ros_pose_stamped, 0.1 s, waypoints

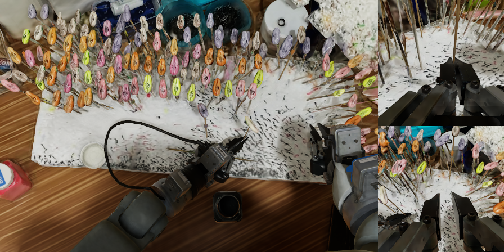R 323 -224 302, 74 8 -67, 11 -99 0, 14. L 355 -117 112, 54 -77 -33, -82 -57 1, 3. Camera 112 26 1210, 25 -2 -97, -8 -100 0
right_pose: {position: {x: 0.3232, y: -0.2241, z: 0.3021}, orientation: {x: -0.912, y: -0.048, z: -0.407, w: 0.022}}
right_gripper: {position: 0.0144}
left_pose: {position: {x: 0.3550, y: -0.1170, z: 0.1125}, orientation: {x: 0.726, y: -0.375, z: 0.511, w: 0.268}}
left_gripper: {position: 0.0029}

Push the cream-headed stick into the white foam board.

right_pose: {position: {x: 0.3234, y: -0.2247, z: 0.3019}, orientation: {x: -0.913, y: -0.044, z: -0.405, w: 0.023}}
right_gripper: {position: 0.0155}
left_pose: {position: {x: 0.3559, y: -0.1160, z: 0.1124}, orientation: {x: 0.722, y: -0.377, z: 0.516, w: 0.268}}
left_gripper: {position: 0.0252}
